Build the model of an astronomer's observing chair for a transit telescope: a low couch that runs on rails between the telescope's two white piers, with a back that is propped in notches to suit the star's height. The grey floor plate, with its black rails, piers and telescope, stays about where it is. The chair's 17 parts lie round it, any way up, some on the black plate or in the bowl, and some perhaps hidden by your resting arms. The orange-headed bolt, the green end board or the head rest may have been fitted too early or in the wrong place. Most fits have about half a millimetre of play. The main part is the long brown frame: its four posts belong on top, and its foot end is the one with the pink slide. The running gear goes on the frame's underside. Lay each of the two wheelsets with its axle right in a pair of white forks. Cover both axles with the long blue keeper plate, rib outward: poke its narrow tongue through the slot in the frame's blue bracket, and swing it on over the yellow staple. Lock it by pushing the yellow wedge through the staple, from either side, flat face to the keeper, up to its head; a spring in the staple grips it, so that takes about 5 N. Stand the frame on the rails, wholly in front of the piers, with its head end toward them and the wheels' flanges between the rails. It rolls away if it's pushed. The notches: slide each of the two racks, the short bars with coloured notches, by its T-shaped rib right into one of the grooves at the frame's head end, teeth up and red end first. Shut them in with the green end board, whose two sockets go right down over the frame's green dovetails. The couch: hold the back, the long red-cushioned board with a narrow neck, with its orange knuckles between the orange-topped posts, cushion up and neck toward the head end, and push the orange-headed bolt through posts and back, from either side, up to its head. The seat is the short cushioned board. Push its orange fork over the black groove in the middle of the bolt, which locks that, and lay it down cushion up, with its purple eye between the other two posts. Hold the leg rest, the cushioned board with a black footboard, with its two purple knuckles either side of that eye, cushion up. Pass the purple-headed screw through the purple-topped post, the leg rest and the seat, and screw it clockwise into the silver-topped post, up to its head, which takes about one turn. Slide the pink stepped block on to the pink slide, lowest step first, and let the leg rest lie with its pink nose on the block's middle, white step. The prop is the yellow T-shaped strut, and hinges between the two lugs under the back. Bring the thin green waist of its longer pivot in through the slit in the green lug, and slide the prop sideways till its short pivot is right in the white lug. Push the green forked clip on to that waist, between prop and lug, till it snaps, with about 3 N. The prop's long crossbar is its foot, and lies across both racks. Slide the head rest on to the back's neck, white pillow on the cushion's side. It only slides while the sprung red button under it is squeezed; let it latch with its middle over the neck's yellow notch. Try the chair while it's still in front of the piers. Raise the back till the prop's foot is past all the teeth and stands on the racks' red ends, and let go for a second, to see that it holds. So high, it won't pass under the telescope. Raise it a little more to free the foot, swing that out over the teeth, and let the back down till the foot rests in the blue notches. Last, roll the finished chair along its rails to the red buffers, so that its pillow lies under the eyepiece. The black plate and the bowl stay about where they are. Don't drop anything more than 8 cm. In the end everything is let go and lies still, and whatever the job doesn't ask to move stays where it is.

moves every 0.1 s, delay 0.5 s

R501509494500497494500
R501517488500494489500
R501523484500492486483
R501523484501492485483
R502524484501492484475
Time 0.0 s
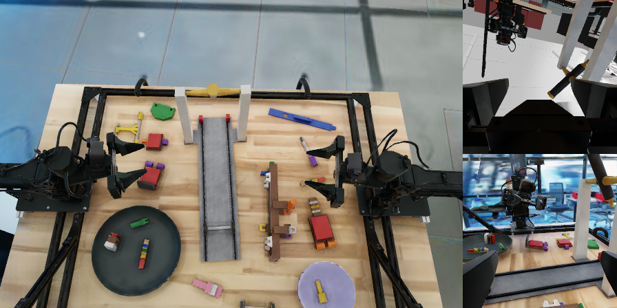C567 R554708330401499515515502599081 L450709338597498522479525594081

R502523484500492485484
R502522486500493486477
R502519487500494488485
R501515489500495490491
R500509494500497494500
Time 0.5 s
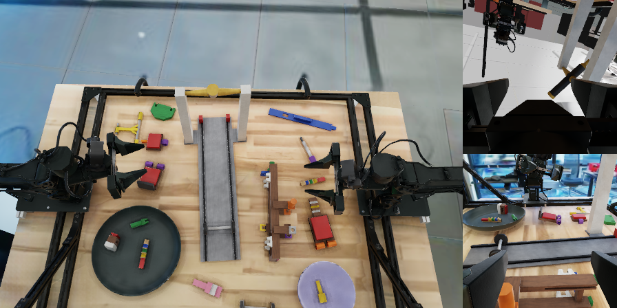C567 R555718323403522503503500600058 L450709338597498522479525594081

R500507496500498496500
R501507495500498496500
R501508495500498495500
R501506496500498496500
R500505497500498497500
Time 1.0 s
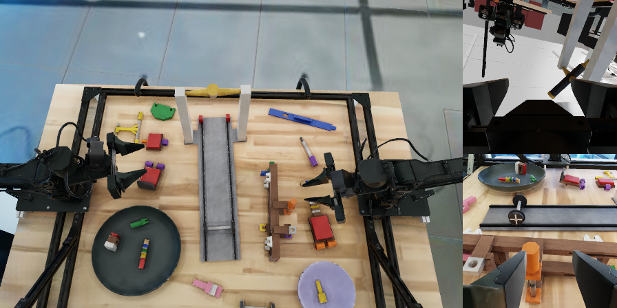C567 R556726318409540495494500600036 L450709338597498522479525594081

R500505496500498497500
R501505496500498497500
R501503496500498497500
R500503498
hold
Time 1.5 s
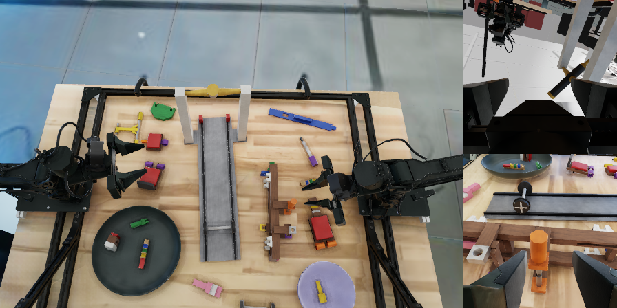C567 R556729316412546492491501600036 L450709338597498522479525594081

hold
hold
hold
R494504498
R489507498501500499500
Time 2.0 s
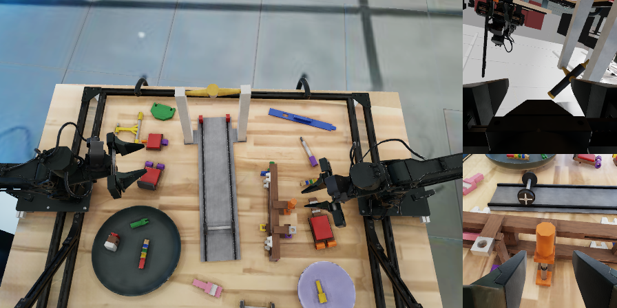C567 R556731315414549490489501599036 L450709338597498522479525594081

R488506498
R492504499
R494503499
R494503499
R494503500
R495503500
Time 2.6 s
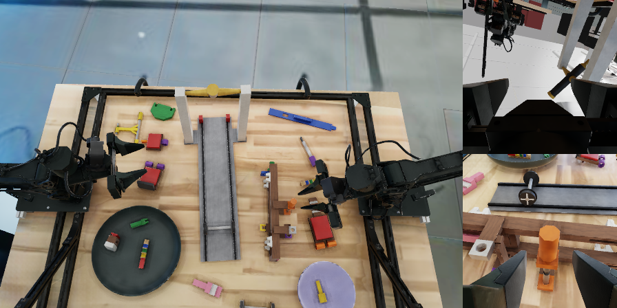C567 R553733314414550490488501599036 L450709338597498522479525594081

R495502499
R496502499
R496503500
R497503499
R498501499500500500464
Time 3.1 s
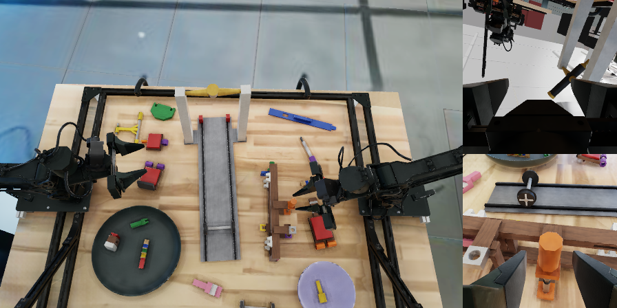C567 R550734314414550490489500599036 L450709338597498522479525594081

R499500500500500500464
R500499500500500500478
R500500500500500500483
R499499500500500500483
R500499500500500500483
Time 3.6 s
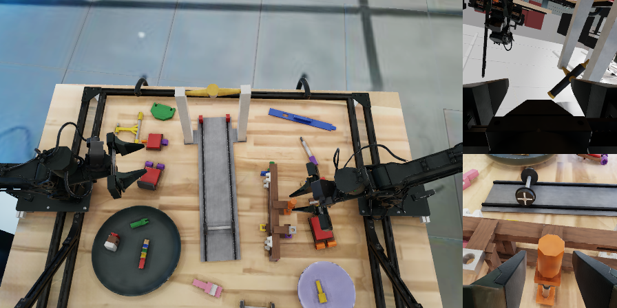C567 R549736313415552490488500599022 L450709338597498522479525594081

hold
hold
hold
hold
R500494500
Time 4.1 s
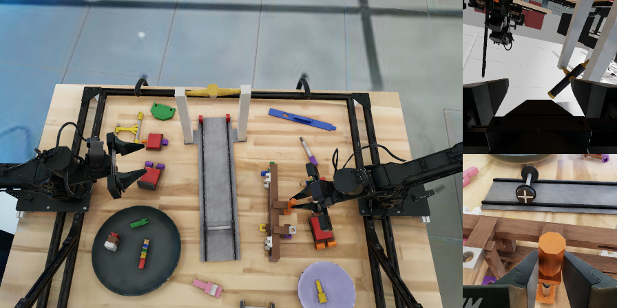C567 R549736313415552490489500599017 L450709338597498522479525594081

R500489500
R500486500
R500486500
R500486500
R499486500
R499486500
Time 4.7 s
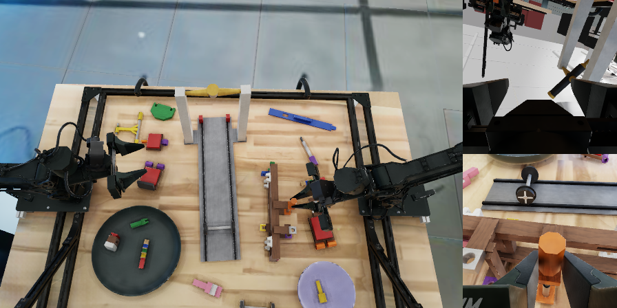C567 R549734313415552490488500599017 L450709338597498522479525594081

R500486500
R500485500
R500485500
R500486500
R500486500
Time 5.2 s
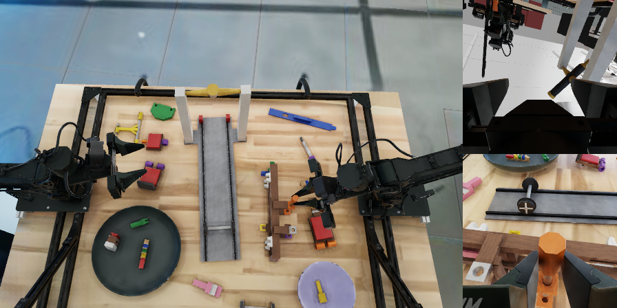C567 R549728313415552490489500599017 L450709338597498522479525594081

R499485500
R500485500
R500485500
R500486500
R499491500
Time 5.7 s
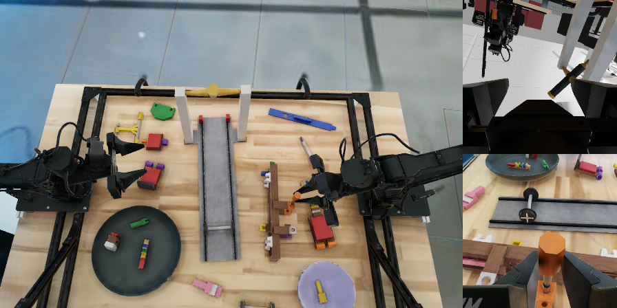C567 R549721313415552490488500599017 L450709338597498522479525594081

R500497500
hold
hold
hold
hold
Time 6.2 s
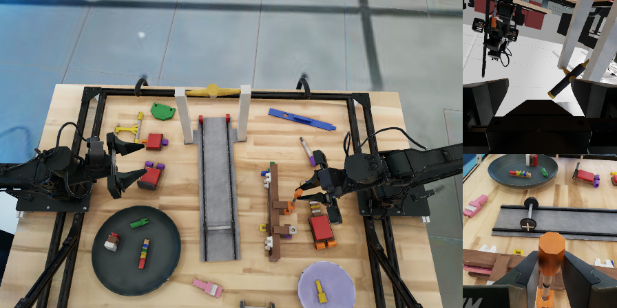C567 R549714313415552490488500599017 L450709338597498522479525594081

R497499502494505498490
R495500504488511496490
R493497504485514495490
R493496503485513495490
R494494502485513496490
R494493502485514496490
R494491501485514496490
R494491501485514496490
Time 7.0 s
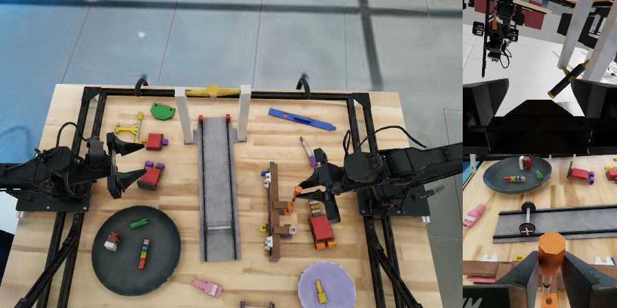C567 R547713314416554494501513599017 L450709338597498522479525594081

R495491502485514496490
R495490501485514497490
R496492501486514497490
R495492502486515497490
R496492503486515497490
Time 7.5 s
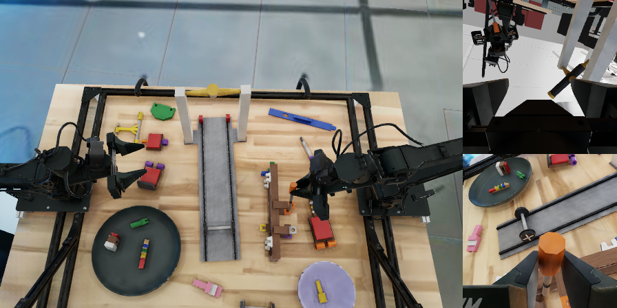C567 R544710315420559499526536590017 L450709338597498522479525594081

R496493503486515497490
R497495504486514497490
R497495505486515498490
R497496506486515498490
R498497506486515498490
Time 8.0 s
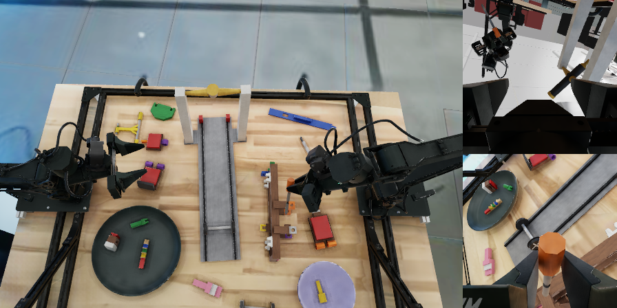C567 R541706316423564504549554568017 L450709338597498522479525594081

R498499508486515498490
R499500510486516499490
R499502511487516499490
R499504511487515498490
R499505513487515499490
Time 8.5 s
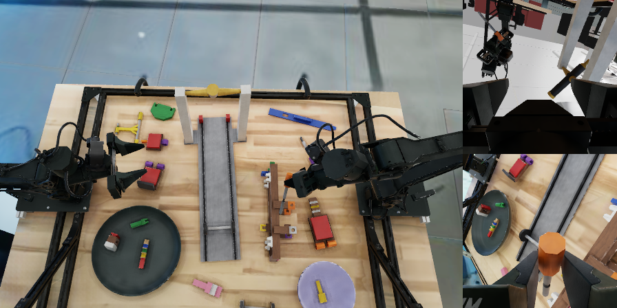C567 R540704319427568509565565539017 L450709338597498522479525594081

R500507513487516499490
R501509515487516499490
R501509516487516499490
R502512517487515499490
R501513517487516499490
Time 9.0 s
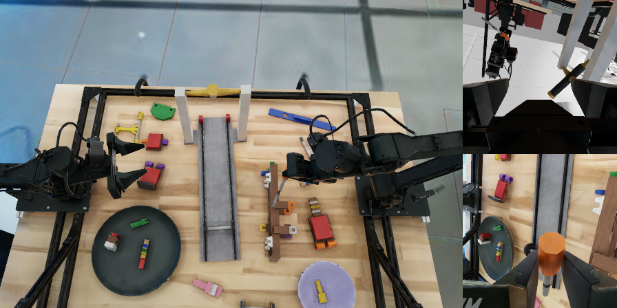C567 R539705325432572512573568504017 L450709338597498522479525594081

R502515519487517500490
R502516519488516500490
R502518521488516500490
R502518521488516500490
R503519521488517500490
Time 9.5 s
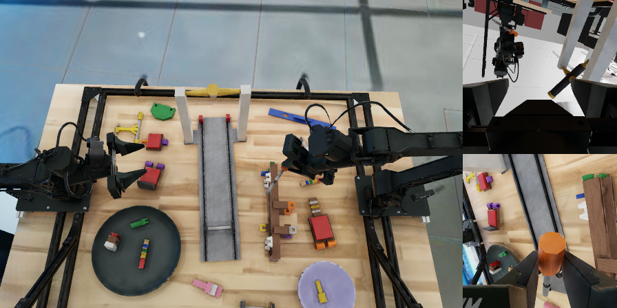C567 R540710334437576515570564469017 L450709338597498522479525594081

R503520522488517500490
R503520522488517500490
R504522523489517500490
R503522522489517501490
R503522522489517501490
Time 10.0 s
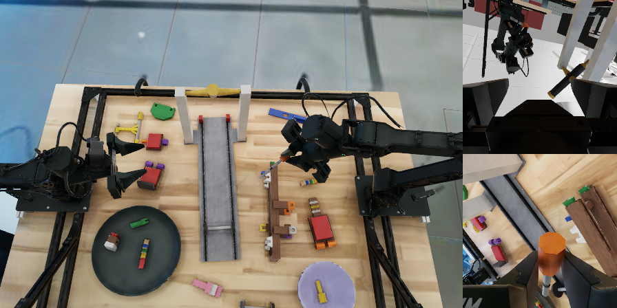C567 R542719344441579517556555438017 L450709338597498522479525594081

R504522521489517501490
R504523520489517500490
R503523519489517501490
R503522520489517501490
R503521518489517501490
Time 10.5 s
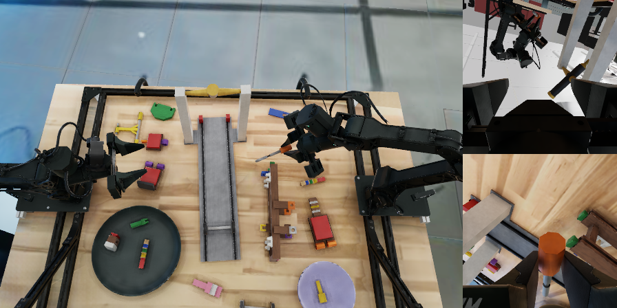C567 R544730356446582518533540415017 L450709338597498522479525594081

R503519517489517501490
R503520515489518501490
R503518514490518501490
R502516510490518501490
R501514508490517501490
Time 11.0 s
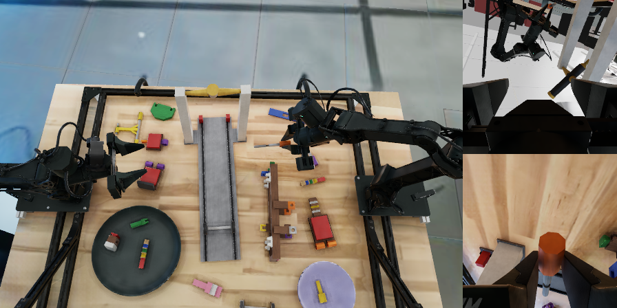C567 R546741365451585519504524403017 L450709338597498522479525594081

R500508505494511501490
R500506503496508501490
R500508503496508500490
R501506501496506500490
R500504501
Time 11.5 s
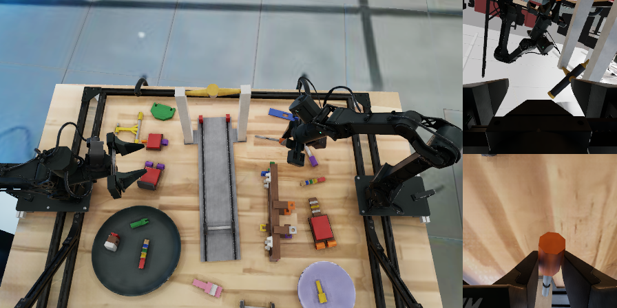C567 R548750371455588518473506404017 L450709338597498522479525594081

R500506500
R500507500
R500504500
R499502500
R499504500
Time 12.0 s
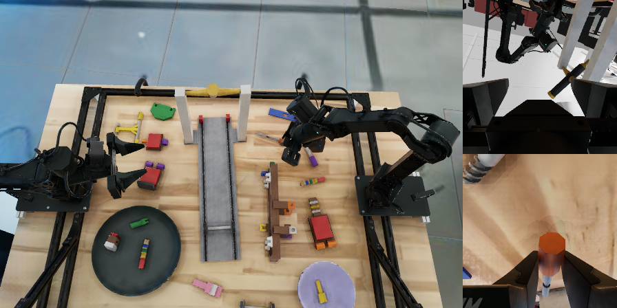C567 R548753372457588518463501407017 L450709338597498522479525594081

R500506499
R500505499
R500502500
hold
hold
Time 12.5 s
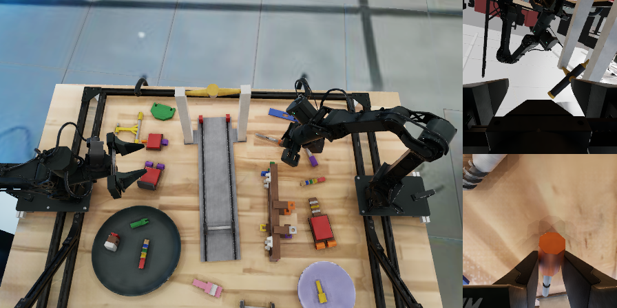C567 R548755372457588518463501407017 L450709338597498522479525594081

hold
R500500500500500500514
R500500500500500500512
R500501499500500500510
hold
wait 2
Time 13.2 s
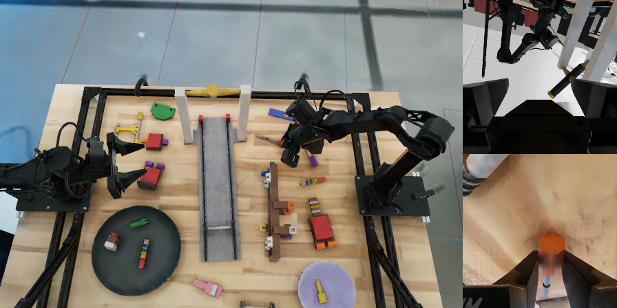C567 R548757372457588518463501407018 L450709338597498522479525594081

hold
hold
hold
hold
hold
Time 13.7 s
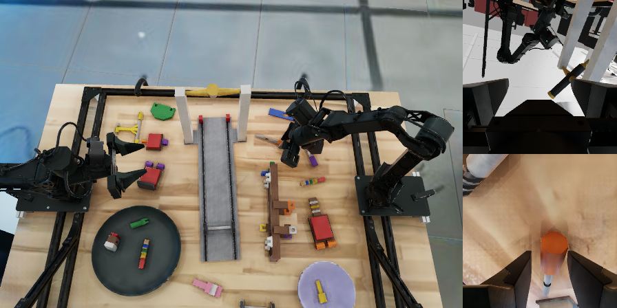C567 R548757372457588518463501407028 L450709338597498522479525594081

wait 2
R506488498
R512476496
R511475496501496499500
R508481495502491498500
R503484493503485497500
R502486490504482496500
R498485487504481495500
R498485483504481495500
R496485480504480495500
R495485478504481495500
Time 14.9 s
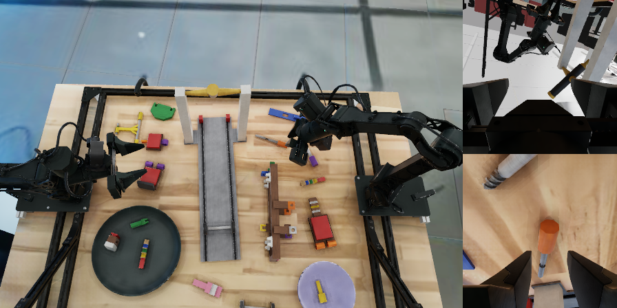C567 R552747370458589515473503404028 L450709338597498522479525594081

R493485474504480495500
R493484472503481495500
R493486470503481495505
R492486469504481496505
R492488468504480496505
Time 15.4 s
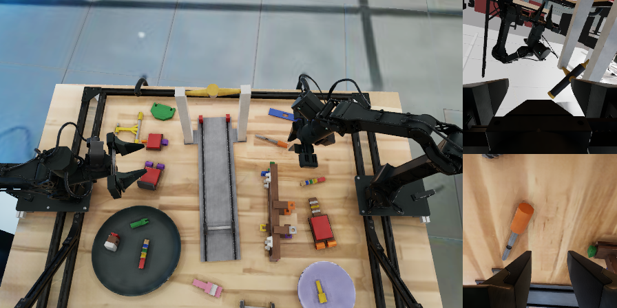C567 R551740361462592506509510401028 L450709338597498522479525594081

R492489467503480495500
R491490467503480495500
R491492466504481495500
R491494466504481495500
R492494467504481496500
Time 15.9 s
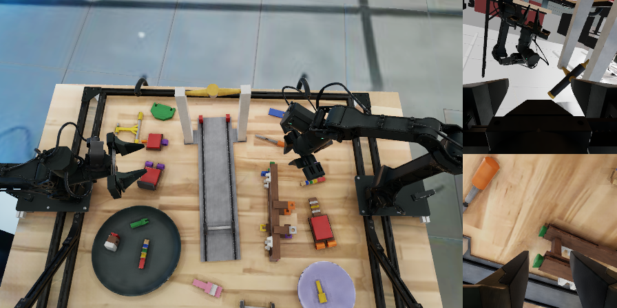C567 R546733346469595499542513410033 L450709338597498522479525594081

R492496469503480495500
R493498470503480495500
R493500472504481495505
R493501474504481496505
R496501485502488497500
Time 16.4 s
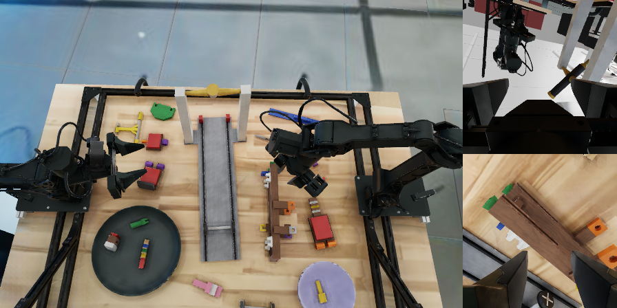C567 R542730329479598495571512431034 L450709338597498522479525594081

R497502488502489498500
R497503487502488497500
R497503487502488497500
R497503490502489498500
R497504492502489498500
